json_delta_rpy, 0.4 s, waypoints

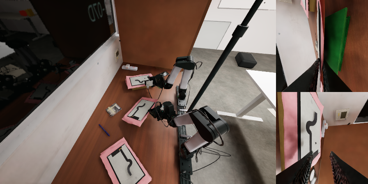R 336 -369 114, 73 -63 -27, 13 -25 96, 40. L 270 4 104, 81 -37 -46, -41 22 -89, 7. Camera 257 492 835, 15 -67 -73, -98 -21 0

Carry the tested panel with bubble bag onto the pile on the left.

{"right": {"position": {"x": 0.2, "y": -0.1, "z": 0.1}, "rotation": {"roll": 0.0, "pitch": 0.0, "yaw": -0.1}}, "left": {"position": {"x": 7.2, "y": -6.0, "z": 33.9}, "rotation": {"roll": -3.3, "pitch": -2.7, "yaw": 0.4}, "grip": 0.00}}
